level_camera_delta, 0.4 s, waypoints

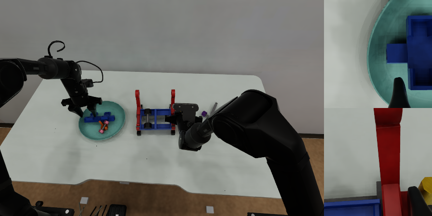R 80 597 409, -3 49 87, 100 6 0, 24. L -304 585 387, 0 99 -11, 100 0 6, 47. Camera 658, 0 82 58, 100 0 0

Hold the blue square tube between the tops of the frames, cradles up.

R504488478501498500499 L499523496500499500499
